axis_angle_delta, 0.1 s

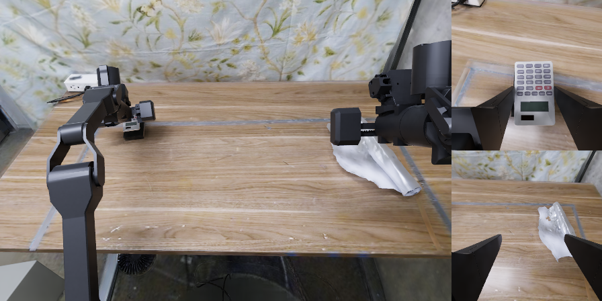R 350 -242 284, 76 2 -65, 3 -100 1, 86. L 637 358 67, 63 11 -77, 18 -98 0, 49. Camera -39 17 635, 68 3 -73, 1 -100 -3

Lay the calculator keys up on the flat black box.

right position: 0.0 0.0 0.0
left position: 0.2 0.3 0.0; rotation: 0.82 -0.40 -0.42 1.3; gripper: 0.5
